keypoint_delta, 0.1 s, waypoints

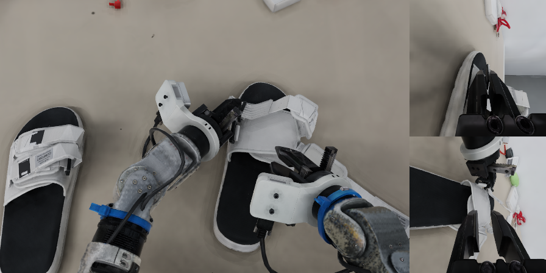R 100 571 251, -42 53 74, 20 -75 64, 19. L 45 611 361, 56 37 74, 43 -89 12, 2. Camera 661, 0 89 45, 100 0 0

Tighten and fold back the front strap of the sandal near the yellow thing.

R504507489469493484499511496 L500499501497505499501497500
